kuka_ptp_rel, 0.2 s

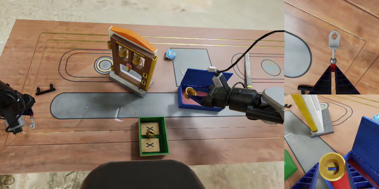R joints -85 -101 102 -92 2 -43 3, 440 -302 122, 49 69 -53, 74 -65 -16, 52. L joints -91 92 -94 -89 -68 -72 49, 371 397 56, -6 -8 -99, -44 89 -5, 9. Camera 141 -7 723, 43 -10 -90, -5 -99 9

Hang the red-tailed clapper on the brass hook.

R: PTP_REL {A1 0.10, A2 -0.64, A3 0.03, A4 -0.24, A5 -4.07, A6 -2.67, A7 4.24}
R: GRIP(10.8)
L: PTP_REL {A1 -1.14, A2 -1.33, A3 1.07, A4 1.92, A5 3.75, A6 -3.51, A7 -1.72}
L: GRIP(0.0)
